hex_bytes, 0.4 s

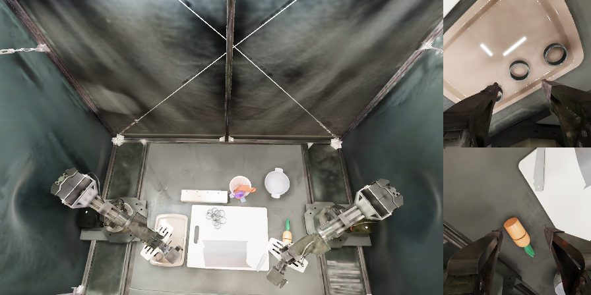R 244 1099 70, 1 100 -1, -82 1 58, 52. L -258 1178 127, -1 100 1, -59 1 -81, 53. Camera 1234, 0 89 45, 100 0 0

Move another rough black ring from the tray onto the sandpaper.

80080080080080080035A7F68099438008008002BE
